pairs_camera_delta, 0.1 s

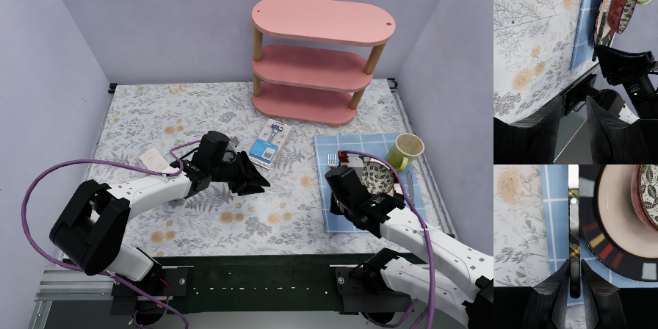R 268 106 850, 10 -18 98, 100 2 -10, 12. L 45 58 815, 81 8 58, 52 -57 -64, 26. Camera 852, -2 -51 -86

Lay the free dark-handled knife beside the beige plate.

R: position x=-16 y=+9 z=+12 rotation rx=+0.6 ry=-4.9 rz=-3.4 grip=-12 | L: position x=+0 y=+0 z=+0 rotation rx=+0.0 ry=+0.0 rz=+0.1 grip=-1
